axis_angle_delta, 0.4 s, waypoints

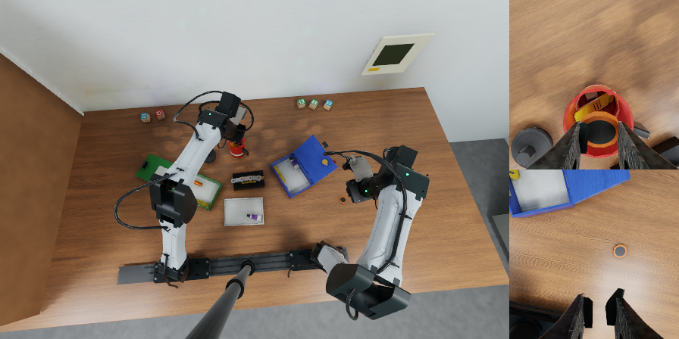R 210 -355 214, 20 4 -98, 21 -98 1, 24. L 484 20 151, 36 -17 -92, -43 -90 0, 29. Camera 55 -27 896, 34 -2 -94, -8 -100 -1

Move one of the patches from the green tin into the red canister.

right position: 0.0 0.0 0.0; rotation: 0.51 -0.53 -0.68 0.1; gripper: 2.4
left position: -0.1 0.1 -3.9; rotation: 0.46 0.89 0.00 3.2; gripper: 2.5
